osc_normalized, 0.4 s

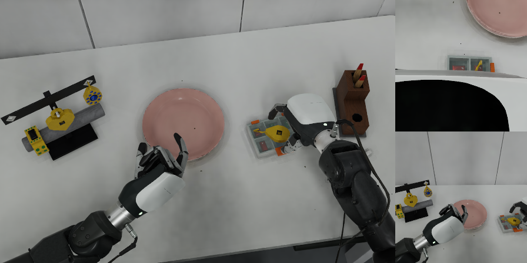R 481 -196 79, 3 60 -80, 98 16 15, 69, tips -63 107 176, -56 199 166, -41 122 106, -58 127 97, -85 124 93. L 442 77 183, 99 -3 -12, 0 -96 27, 61, tips -4 112 189, -5 193 181, 5 124 115, 23 129 113, 45 130 116. Camera -3 63 1093, 45 -7 -89, -14 -99 0

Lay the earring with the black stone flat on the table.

[0.060, -0.039, -0.034, -0.365, 0.123, 0.041, -0.38, 0.000, 0.000, 0.000, 0.000, 0.000, 0.000, 0.000, 0.000, 0.000, 0.000, 0.000, 0.000, 0.000, 0.000, 0.000, -0.249, -0.213, 0.109, -0.314, 0.186, -0.239, -0.44, 0.000, 0.000, 0.000, 0.000, 0.000, 0.000, 0.000, 0.000, 0.000, 0.000, 0.000, 0.000, 0.000, 0.000, 0.000]
